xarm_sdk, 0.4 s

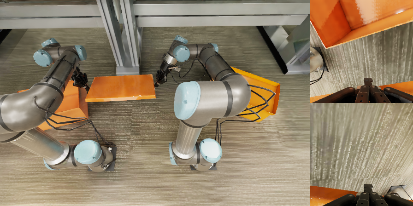R 423 -43 204, -39 45 -80, -92 -27 29, 0. L 395 397 216, -34 -40 -85, 94 -13 -31, 0. Camera -185 -36 998, 51 1 -86, -1 -100 -1
right.set_servo_cartesian([422.7, -43.3, 204.3, 159.9, 31.3, -84.5])
right.set_gripper_position(3)
left.set_servo_cartesian([394.8, 396.7, 215.8, -160.1, 24.7, 90.8])
left.set_gripper_position(1)

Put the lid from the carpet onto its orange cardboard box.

right.set_servo_cartesian([419.2, 4.4, 234.9, 162.0, 31.7, -82.6])
right.set_gripper_position(0)
left.set_servo_cartesian([383.8, 438.4, 249.7, -162.5, 24.5, 90.6])
left.set_gripper_position(0)
